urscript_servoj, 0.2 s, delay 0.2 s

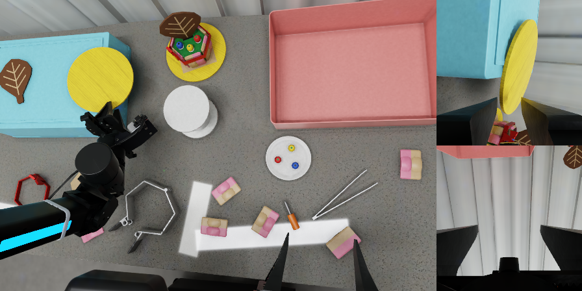R joints 0 3 1 0 4 -2, 248 -257 278, 100 -4 -9, 4 100 2, 84. L joints -22 131 50 57 -34 76, 483 167 109, 90 25 -37, 35 9 93, 29. Camera 322 -210 726, 13 21 -97, 3 -98 -21
servoj([0.0065, 0.0592, 0.0097, 0.0051, 0.0636, -0.0266]) # right
rq_move(0) # right
servoj([-0.3763, 2.2932, 0.8692, 1.0005, -0.5864, 1.3225]) # left
rq_move(167) # left

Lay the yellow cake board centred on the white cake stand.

servoj([-0.3689, 2.4496, 0.8254, 1.3822, -0.4847, 1.6021]) # left
rq_move(164) # left
